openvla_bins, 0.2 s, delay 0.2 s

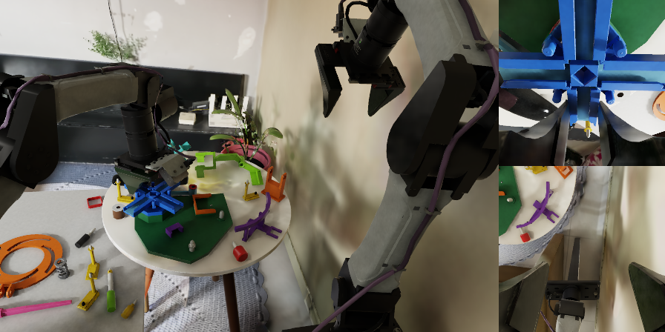R 185 -108 652, -19 48 85, 97 -4 24, 87. L -248 46 790, 2 88 48, -50 42 -76, 30. Camera 560, 11 -83 -55

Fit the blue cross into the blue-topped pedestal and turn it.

128 128 128 128 128 128 255 128 130 129 128 128 128 0
